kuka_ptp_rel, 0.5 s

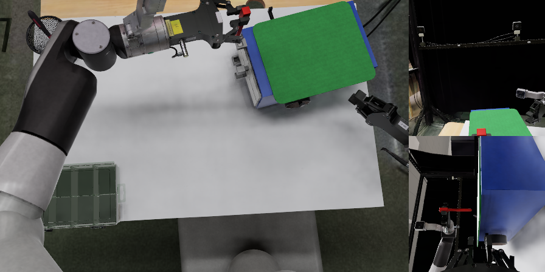R joints -13 47 -23 -83 112 26 39, 388 -188 100, 68 73 -1, 0 -1 -100, 19. L joints -52 40 66 -63 -57 -15 -56, 518 64 233, 22 -97 -10, -98 -22 -4, 14. Camera 204 146 816, 17 -1 -98, -6 -100 0

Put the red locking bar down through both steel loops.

R: GRIP(20.1)
L: PTP_REL {A1 1.41, A2 -4.01, A3 -1.34, A4 6.39, A5 -3.14, A6 -2.81, A7 -3.88}
L: GRIP(0.0)
